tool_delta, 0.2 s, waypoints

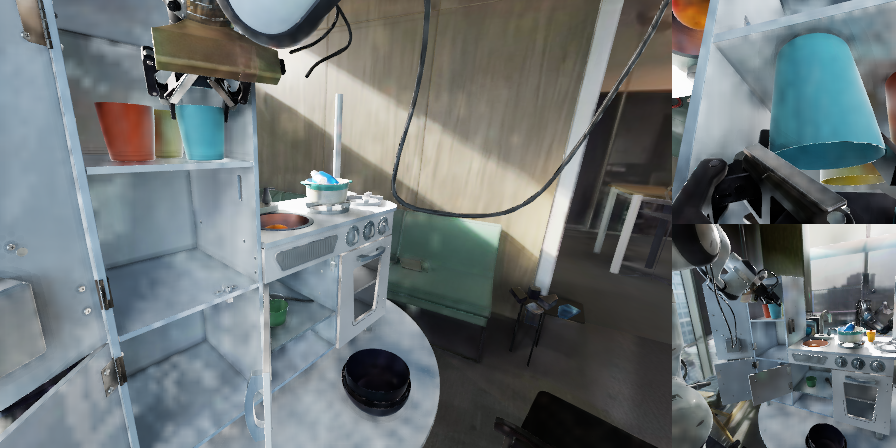R -227 -32 516, -35 70 62, -87 0 -50, 74. Camera 643, 1 27 96, 100 -4 0

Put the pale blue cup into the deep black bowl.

R504492477501500501460
